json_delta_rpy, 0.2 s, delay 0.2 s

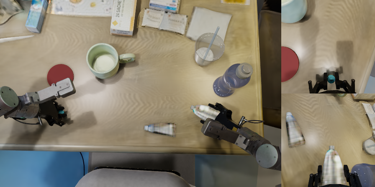R 278 -208 61, 51 50 -70, 86 -38 35, 50. L 279 256 41, 6 -40 -91, -90 -41 12, 17. Camera 132 1 1109, 20 0 -98, 2 -100 0

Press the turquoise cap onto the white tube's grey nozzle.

{"right": {"position": {"x": 3.7, "y": 20.7, "z": 3.9}, "rotation": {"roll": -5.6, "pitch": -6.0, "yaw": 8.8}, "grip": 0.14}, "left": {"position": {"x": -1.2, "y": -45.4, "z": -2.2}, "rotation": {"roll": -0.5, "pitch": -1.8, "yaw": -9.1}, "grip": 0.00}}
